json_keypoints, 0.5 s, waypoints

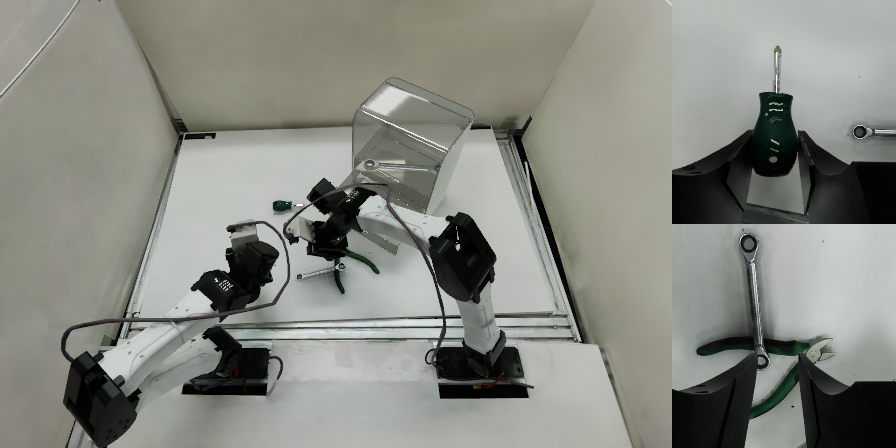R 267 61 85, -3 47 -88, 99 14 4, 33. L 211 243 111, 75 18 -64, 23 -97 -1, 34. Camera -184 13 956, 53 2 -85, 0 -100 -3
{"right": {"points": [270.2, 4.5, 190.5, 240.3, 56.9, 83.4, 293.0, 64.6, 85.7]}, "left": {"points": [121.5, 221.9, 187.9, 217.4, 216.8, 111.0, 205.1, 269.6, 111.3]}}

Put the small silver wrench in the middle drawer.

{"right": {"points": [261.0, 14.2, 178.8, 221.6, 65.7, 74.3, 274.3, 77.8, 74.4]}, "left": {"points": [121.0, 221.6, 187.9, 212.9, 232.9, 110.9, 208.5, 252.4, 111.1]}}
